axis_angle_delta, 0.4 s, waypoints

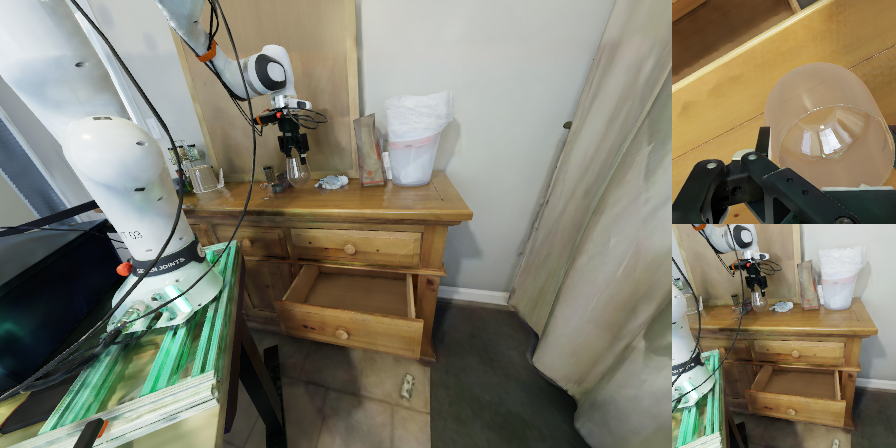R 352 330 151, 1 -3 -100, -48 88 -3, 78. Camera 247 -493 299, 24 86 -46, 94 -32 -10

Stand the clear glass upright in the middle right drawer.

position: 8.4 -12.2 0.7; rotation: 0.91 0.41 0.02 1.4; gripper: 3.8
